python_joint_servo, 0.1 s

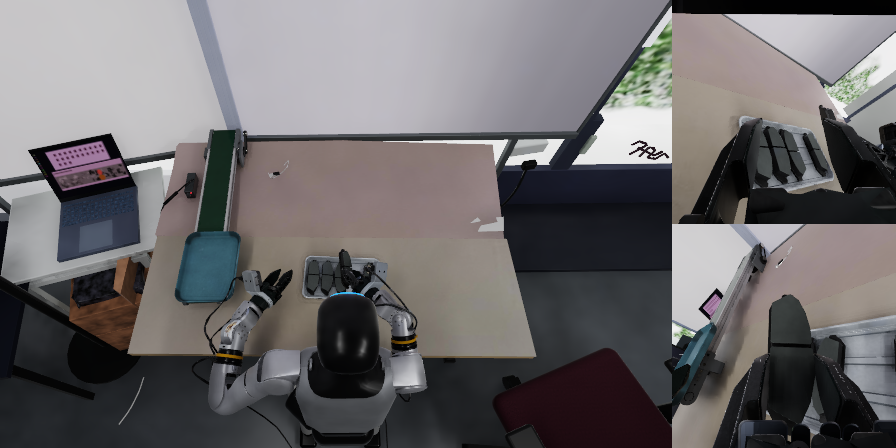R joints -13 -11 -2 -27 73 50 -27, 315 -15 108, 78 56 -29, 25 -69 -68, 34. L joints 8 45 13 -25 -87 27 -9, 292 168 146, 86 -49 -13, -32 -72 61, 48. Camera -193 7 1189, 53 1 -85, 2 -100 -1
right.servo_j([-0.235, -0.184, -0.038, -0.465, 1.283, 0.876, -0.473])
right.gripper.move(0.034)
left.servo_j([0.141, 0.790, 0.228, -0.433, -1.511, 0.466, -0.159])
left.gripper.move(0.048)

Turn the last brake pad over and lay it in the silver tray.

right.servo_j([-0.298, -0.176, 0.001, -0.490, 1.261, 0.933, -0.692])
right.gripper.move(0.021)
left.servo_j([0.204, 0.887, 0.317, -0.475, -1.455, 0.480, -0.069])
